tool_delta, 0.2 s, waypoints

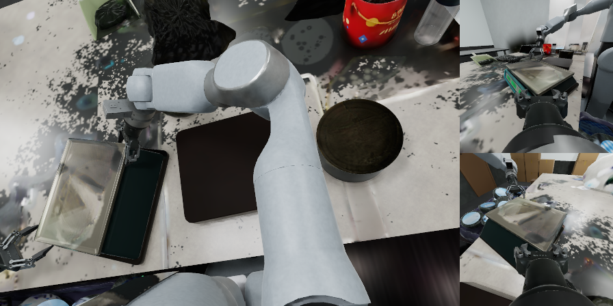R -529 756 276, -66 70 -27, -39 0 92, 82. L -762 759 36, 69 41 60, 66 0 -75, 83. Camera 867, -23 92 31, 97 24 0

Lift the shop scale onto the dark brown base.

R528483505504505499489 L528489508501505504490
